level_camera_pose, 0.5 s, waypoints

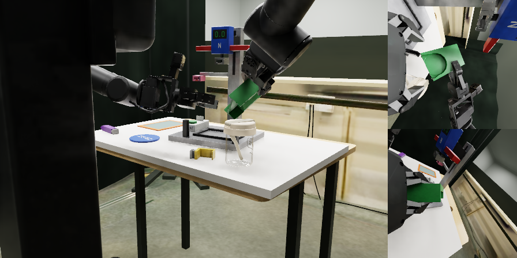R 174 77 969, 6 46 88, 70 61 -37, 45. L 77 132 972, 98 13 -17, -13 -25 -96, 106. Camera 276, 0 21 98, 100 0 0
R544519492506546588570561463045 L519533493598513483487475404106

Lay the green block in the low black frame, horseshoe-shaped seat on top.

R541520494508532594566569471031 L520529497599510494497468405107
